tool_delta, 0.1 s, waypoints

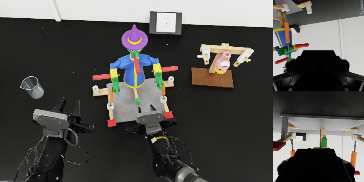R 41 737 335, -18 37 91, -98 3 -20, 35. L -187 624 305, 10 16 98, -98 -13 12, 34. Camera 824, 1 87 49, 100 -1 0

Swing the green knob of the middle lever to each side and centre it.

R497512507496499498501 L501500501500501500501
